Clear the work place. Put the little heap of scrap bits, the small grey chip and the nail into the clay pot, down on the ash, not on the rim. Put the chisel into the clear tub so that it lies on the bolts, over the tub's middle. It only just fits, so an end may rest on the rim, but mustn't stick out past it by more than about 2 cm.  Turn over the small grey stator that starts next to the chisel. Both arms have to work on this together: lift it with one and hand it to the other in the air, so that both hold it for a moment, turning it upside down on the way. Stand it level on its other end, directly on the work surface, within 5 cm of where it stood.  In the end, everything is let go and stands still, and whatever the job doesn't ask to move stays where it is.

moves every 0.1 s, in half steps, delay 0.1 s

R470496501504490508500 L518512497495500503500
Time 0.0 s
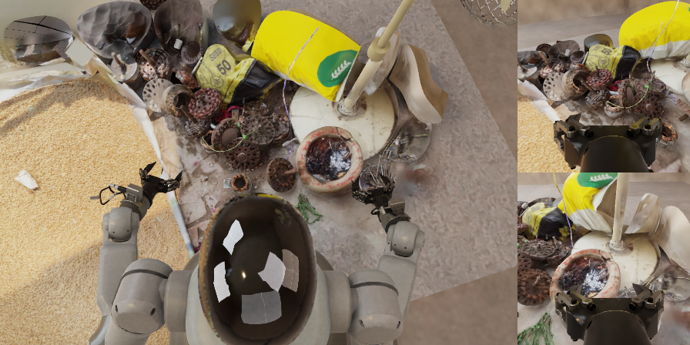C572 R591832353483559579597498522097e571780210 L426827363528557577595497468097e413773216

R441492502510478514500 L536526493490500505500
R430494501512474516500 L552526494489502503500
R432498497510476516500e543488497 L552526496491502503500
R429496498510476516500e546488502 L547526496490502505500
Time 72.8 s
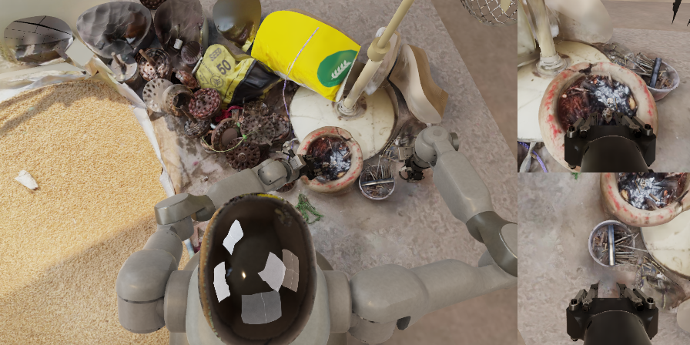C572 R629836354510599500496500600034e636725271 L564861375568564535546500411034e443775303

L503496503
L503496503
L501496503
L475460486
L449422469
L441400460
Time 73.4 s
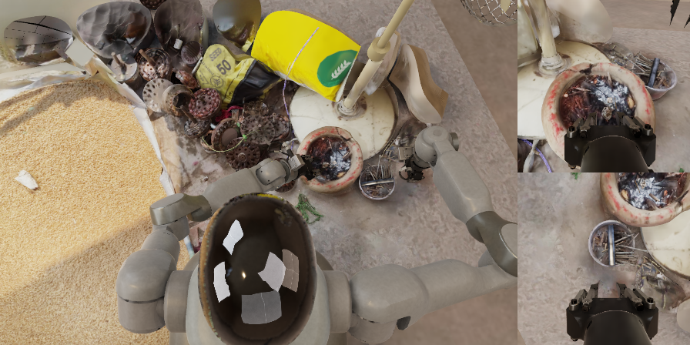C572 R629836354510599500496500600034e636725271 L555853373566566535547500412034e434774301

L452392453
L481428469
L500468487
L506494494
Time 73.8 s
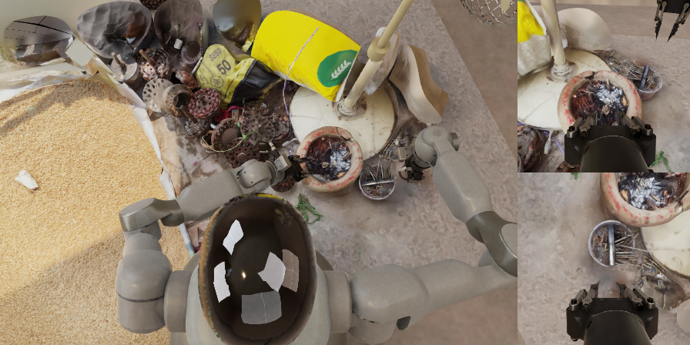C572 R629836354510599500496500600034e636725271 L551842368568564535546500411034e422773299

hold
hold
hold
hold
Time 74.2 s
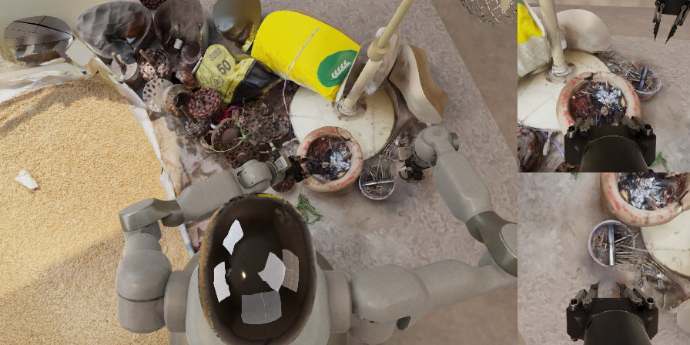C572 R629836354510599500496500600034e636725271 L551842368568564535546500411034e422773299

hold
hold
hold
hold
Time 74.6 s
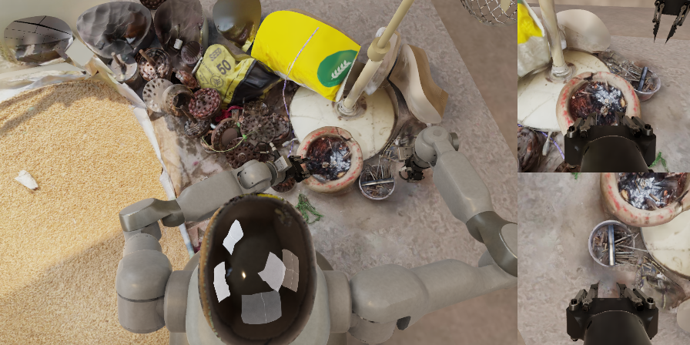C572 R629836354510599500496500600034e636725271 L551842368568564535546500411034e422773299

hold
hold
hold
hold
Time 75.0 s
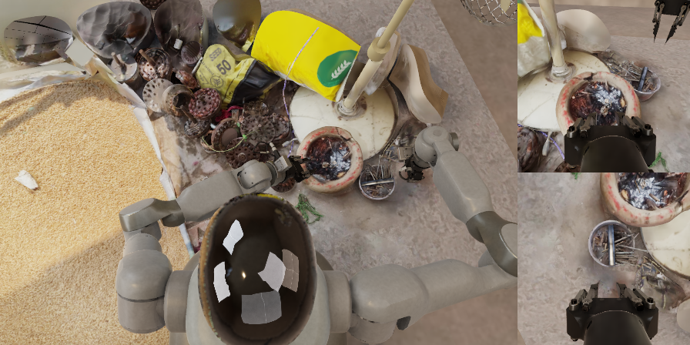C572 R629836354510599500496500600034e636725271 L551842368568564535546500411034e422773299

done
